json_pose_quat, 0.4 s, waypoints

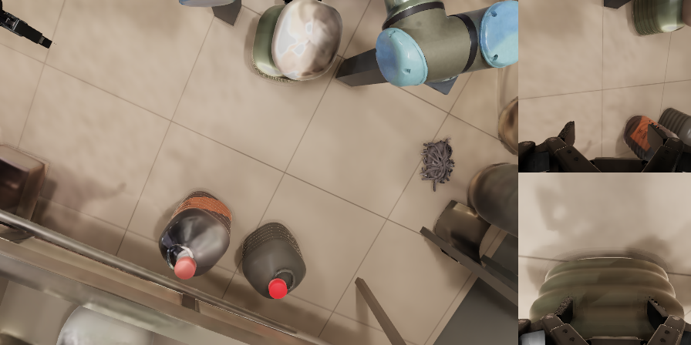R 90 33 112, -59 -7 -80, 13 -99 -1, 87. L -402 621 637, -18 -41 -89, 1 -91 42, 87. Camera -314 85 1531, -18 -14 -97, 43 -90 5
{"right": {"position": [0.090, 0.033, 0.112], "rotation": [0.016, 0.947, 0.064, -0.315], "gripper": 0.087}, "left": {"position": [-0.402, 0.621, 0.637], "rotation": [0.212, 0.973, -0.016, -0.088], "gripper": 0.087}}

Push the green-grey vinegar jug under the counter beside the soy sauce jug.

{"right": {"position": [0.081, 0.033, 0.114], "rotation": [0.018, 0.946, 0.067, -0.318], "gripper": 0.088}}
